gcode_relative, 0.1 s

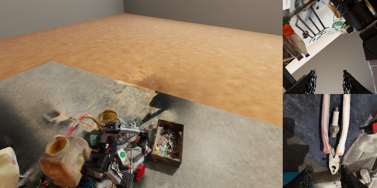R 375 -2 114, -1 16 -99, -96 -28 -3, 34. L 255 97 326, 25 -91 -34, 76 -4 65, 33. Camera -241 499 1572, 27 -72 -64, -94 -35 0

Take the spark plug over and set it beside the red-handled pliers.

T1 G91 G1 X0.0 Y0.1 Z-0.4
T2 G91 G1 X0.0 Y0.0 Z0.0 A0.0 B0.0 C0.0 S33.6
